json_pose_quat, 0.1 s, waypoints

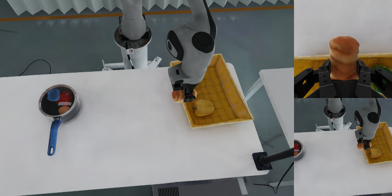R 546 173 130, 0 0 -100, -100 -4 0, 46. Camera 926 -50 882, -45 6 -89, 14 99 0
{"arm": {"position": [0.546, 0.173, 0.130], "rotation": [0.000, -0.720, 0.694, 0.002], "gripper": 0.046}}

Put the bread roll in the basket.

{"arm": {"position": [0.536, 0.218, 0.121], "rotation": [-0.003, -0.724, 0.690, 0.000], "gripper": 0.006}}
